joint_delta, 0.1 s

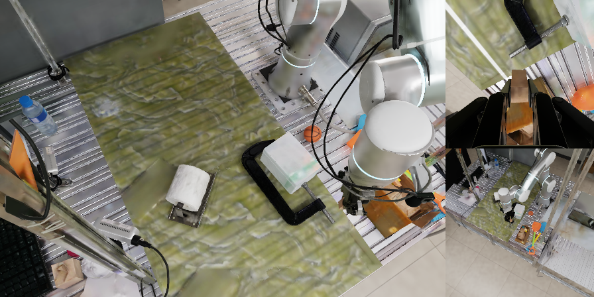R joints 70 -13 5 115 12 39 -83, 493 -197 172, 9 16 -98, -86 52 0, 22. Camera 536 -654 1003, -37 26 -89, 49 87 5

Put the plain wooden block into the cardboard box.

R621494487481506468394478
